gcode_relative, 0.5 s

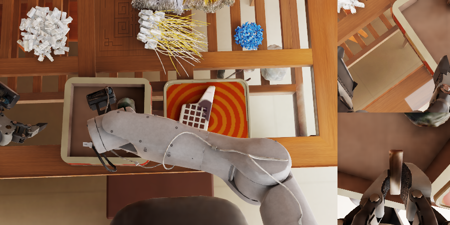R 363 119 45, 9 3 -100, 35 -94 0, 14. L 413 345 155, 58 -41 -70, -58 -82 0, 107. Camera 188 2 1223, 20 0 -98, -2 -100 0

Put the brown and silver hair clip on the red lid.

T1 G91 G1 X-0.8 Y0.0 Z16.9 A0.0 B-0.1 C0.0 S0.0
T2 G91 G1 X0.0 Y0.0 Z0.0 A0.0 B0.0 C0.0 S107.3
